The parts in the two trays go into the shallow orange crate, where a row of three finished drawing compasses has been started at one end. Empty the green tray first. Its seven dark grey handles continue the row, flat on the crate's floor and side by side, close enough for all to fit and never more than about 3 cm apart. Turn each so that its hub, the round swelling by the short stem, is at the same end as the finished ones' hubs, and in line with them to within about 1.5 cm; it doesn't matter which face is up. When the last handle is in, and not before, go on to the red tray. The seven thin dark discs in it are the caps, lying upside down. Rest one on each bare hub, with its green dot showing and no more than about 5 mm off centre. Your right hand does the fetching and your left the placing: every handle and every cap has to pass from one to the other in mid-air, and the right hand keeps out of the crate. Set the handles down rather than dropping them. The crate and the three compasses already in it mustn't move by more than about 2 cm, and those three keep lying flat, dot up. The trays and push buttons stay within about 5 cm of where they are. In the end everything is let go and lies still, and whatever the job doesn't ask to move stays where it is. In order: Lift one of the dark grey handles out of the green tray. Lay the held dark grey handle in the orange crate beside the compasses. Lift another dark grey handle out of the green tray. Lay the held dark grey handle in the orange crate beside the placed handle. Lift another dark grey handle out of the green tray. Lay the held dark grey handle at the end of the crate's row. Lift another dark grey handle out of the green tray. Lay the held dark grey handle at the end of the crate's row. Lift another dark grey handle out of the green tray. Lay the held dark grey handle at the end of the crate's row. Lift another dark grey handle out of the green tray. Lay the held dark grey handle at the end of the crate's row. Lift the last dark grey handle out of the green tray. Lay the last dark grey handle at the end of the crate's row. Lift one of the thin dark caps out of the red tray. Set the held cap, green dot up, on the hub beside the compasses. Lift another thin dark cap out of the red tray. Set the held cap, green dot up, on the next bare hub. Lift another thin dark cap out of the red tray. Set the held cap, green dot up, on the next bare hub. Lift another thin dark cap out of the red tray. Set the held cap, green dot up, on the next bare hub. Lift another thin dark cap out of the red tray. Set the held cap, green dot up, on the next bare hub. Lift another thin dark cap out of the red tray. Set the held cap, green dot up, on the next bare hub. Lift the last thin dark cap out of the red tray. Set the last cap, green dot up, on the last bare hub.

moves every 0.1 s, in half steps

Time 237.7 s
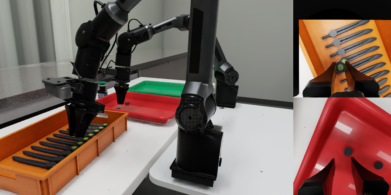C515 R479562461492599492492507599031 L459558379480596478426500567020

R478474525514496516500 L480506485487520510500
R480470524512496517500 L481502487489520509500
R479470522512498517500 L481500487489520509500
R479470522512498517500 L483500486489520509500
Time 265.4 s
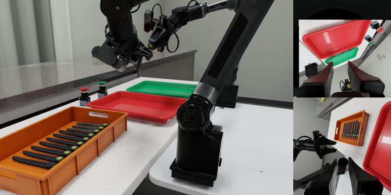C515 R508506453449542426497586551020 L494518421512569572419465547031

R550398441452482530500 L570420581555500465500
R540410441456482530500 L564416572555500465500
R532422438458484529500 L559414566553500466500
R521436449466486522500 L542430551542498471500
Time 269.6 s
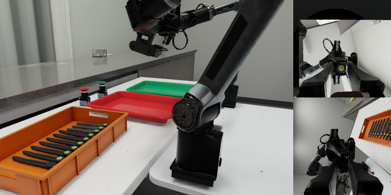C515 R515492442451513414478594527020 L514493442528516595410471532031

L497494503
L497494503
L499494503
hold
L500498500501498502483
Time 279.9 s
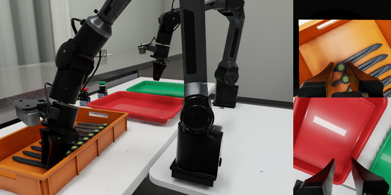C515 R513542476482598499498501600030 L449567361473593476433500574028

hold
hold
hold
hold
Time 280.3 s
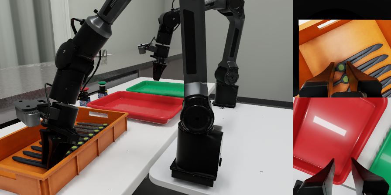C515 R513542476482598499498501600030 L449567361473593476432500574026

hold
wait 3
L499482498
L499466498
L497440503497506499500
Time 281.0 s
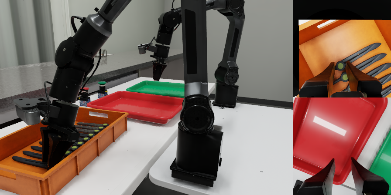C515 R513542476482598499498501600030 L449565361473594477433500575026

L497420508498510501500
L503410516497522499500
L508408527499536498500
L513414534499544498500
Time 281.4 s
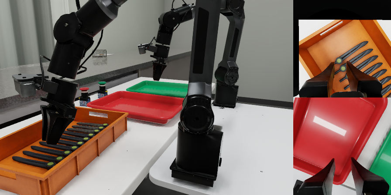C515 R513542476482598499498501600030 L450552363473594479443501582026

L515420535499548498500
L518434536501550502534
L520444535502550504534
L520458535502550505521
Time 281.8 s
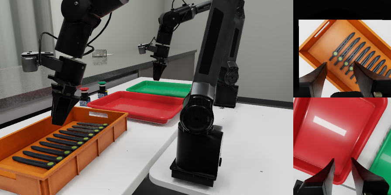C515 R513542476482598499498501600030 L453542368469594488466501594058

L522470536503550507500
L522484536501550508500
L525492537501550508500
L520498539502548510500
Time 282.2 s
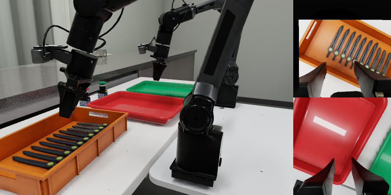C515 R513542476482598499498501600030 L459539372466594497493500600060

L518500540503548512500
L507500532502534510500
L507500530502530510500
L504502529505526511500
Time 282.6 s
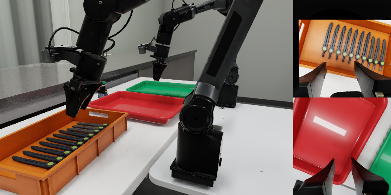C515 R513542476482598499498501600030 L462540375464593504513500599060

L505502531505526511500
L500500526504522509500
L498500525504518509500
L498500525504516509500
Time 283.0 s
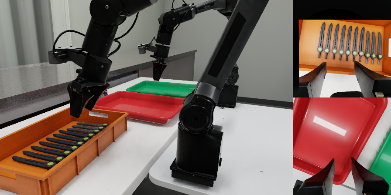C515 R513542476482598499498501600030 L465541377463592509525500597060

L500500526504518509500
L500500526504518509500
L496498521503512507500
L493496518503506507500
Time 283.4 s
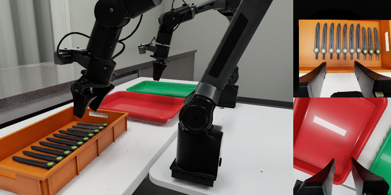C515 R513542476482598499498501600030 L466542379463592512533501594060

L489496516505502507500
L489496514505500507500
L488496512505500507500
L488496512505500507500
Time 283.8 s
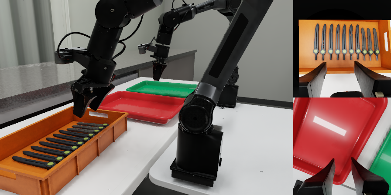C515 R513542476482598499498501600030 L466542380461591513534501594060

L490496511504500505500
L494498507
L497500503
hold
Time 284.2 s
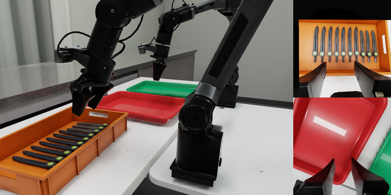C515 R513542476482598499498501600030 L465541381460591514534500594060

hold
hold
hold
hold
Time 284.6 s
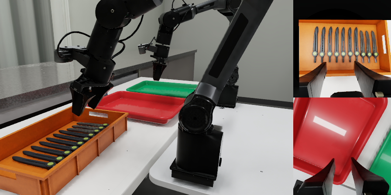C515 R513542476482598499498501600030 L465541381460590514534500594060

hold
hold
hold
hold
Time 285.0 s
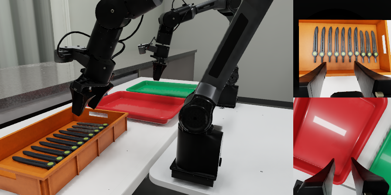C515 R513542476482598499498501600030 L465541381460590514534500594060

hold
hold
hold
hold
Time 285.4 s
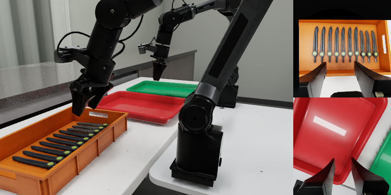C515 R513542476482598499498501600030 L465541381460591514534500594060

done
